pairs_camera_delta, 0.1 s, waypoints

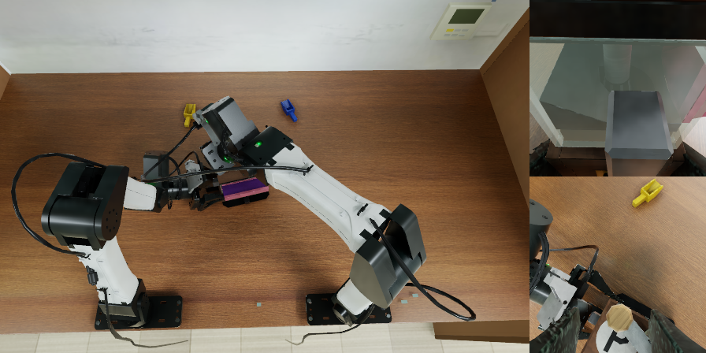R -109 -66 749, -44 -12 89, 75 -60 29, 44. L -122 27 911, 90 -5 44, 25 88 -41, 64. Camera 878, 2 -43 -90

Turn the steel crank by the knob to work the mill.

R: position x=-2 y=+1 z=+15 rotation rx=-0.5 ry=+0.3 rz=-0.5 grip=+1 | L: position x=+0 y=+0 z=-1 rotation rx=+0.3 ry=+0.0 rz=+0.0 grip=-41
